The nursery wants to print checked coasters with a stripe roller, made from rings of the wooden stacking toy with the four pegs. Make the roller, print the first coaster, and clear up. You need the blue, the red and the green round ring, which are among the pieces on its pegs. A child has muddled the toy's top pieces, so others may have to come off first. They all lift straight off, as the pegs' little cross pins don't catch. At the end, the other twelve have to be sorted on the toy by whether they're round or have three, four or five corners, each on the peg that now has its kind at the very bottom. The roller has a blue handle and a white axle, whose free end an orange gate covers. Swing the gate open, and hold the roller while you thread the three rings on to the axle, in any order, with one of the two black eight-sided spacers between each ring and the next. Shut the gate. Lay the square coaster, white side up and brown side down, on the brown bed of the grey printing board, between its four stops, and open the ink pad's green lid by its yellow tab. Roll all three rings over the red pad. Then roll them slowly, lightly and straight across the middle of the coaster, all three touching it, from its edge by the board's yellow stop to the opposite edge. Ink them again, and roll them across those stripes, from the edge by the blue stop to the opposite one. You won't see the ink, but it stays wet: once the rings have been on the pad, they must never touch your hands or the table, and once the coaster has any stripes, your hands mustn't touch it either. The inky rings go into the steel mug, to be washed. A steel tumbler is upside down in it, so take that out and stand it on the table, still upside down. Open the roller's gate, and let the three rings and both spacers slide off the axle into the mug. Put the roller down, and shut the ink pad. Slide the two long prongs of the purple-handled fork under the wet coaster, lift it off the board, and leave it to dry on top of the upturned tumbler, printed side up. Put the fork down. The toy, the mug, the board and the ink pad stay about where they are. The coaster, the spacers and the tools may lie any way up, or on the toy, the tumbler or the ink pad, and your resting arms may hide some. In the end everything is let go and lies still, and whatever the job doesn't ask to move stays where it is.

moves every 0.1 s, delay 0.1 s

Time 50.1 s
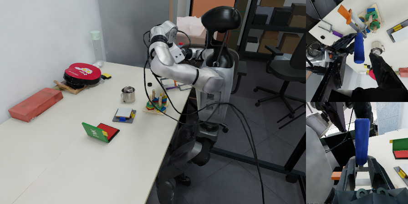C535 R514605455485505401404525516020e567604514 L514594454498593537422522442042e508567396

L499513501
L499513501
L499511501
L499511502
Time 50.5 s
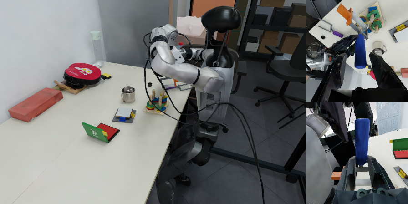C535 R514605455485505401404525516020e567604514 L514597455497592538421521442042e508566396

L499511502e502497500
L499509502e503495500
L498507499498500500467
L499505498499500499467
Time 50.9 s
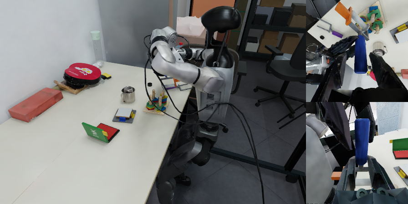C535 R514605455485505401404525516020e567604514 L514600456497593538421521442035e509566396

L500502499499500500481
L501501500500500499490
L501501500500500499490
L501501500500500499490
